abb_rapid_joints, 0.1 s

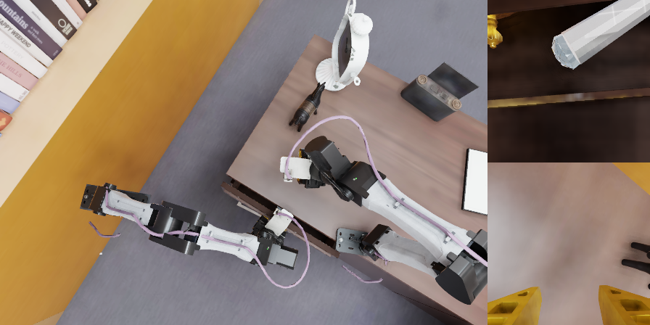R joints 53 75 50 -36 0 -47, 191 -149 108, 29 39 -87, 93 10 35, 40. L joints -98 149 108 -41 -29 -69, 13 -108 -82, 47 -19 -86, -43 -90 -4, 43. Camera -20 -16 958, 22 4 -98, 16 -99 0
T_ROB_R: MoveAbsJ [52.6,75.5,49.8,-35.5,-0.2,-47.3], vmax, fine, tool0;
T_ROB_R: g_MoveTo 40.3;
T_ROB_L: MoveAbsJ [-97.6,148.7,107.5,-40.6,-29.1,-69.3], vmax, fine, tool0;
T_ROB_L: g_MoveTo 43.4;

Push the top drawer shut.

T_ROB_R: g_MoveTo 41.2;
T_ROB_L: MoveAbsJ [-91.9,151.2,113.4,-37.5,-31.5,-61.3], vmax, fine, tool0;
T_ROB_L: g_MoveTo 43.8;
